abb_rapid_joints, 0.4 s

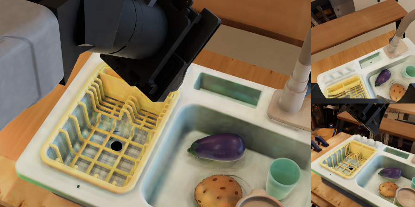R joints 0 74 65 -38 14 21, 335 -27 203, 66 -24 -71, -42 -90 -9, 49. Camera 10 -154 618, 55 22 -81, 37 -93 0
MoveAbsJ [-0.5,74.2,65.3,-37.9,13.6,21.2], vmax, fine, tool0;
g_MoveTo 49.1;

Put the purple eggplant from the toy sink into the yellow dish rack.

MoveAbsJ [-2.1,81.4,61.3,-37.8,21.8,40.6], vmax, fine, tool0;
g_MoveTo 50.1;
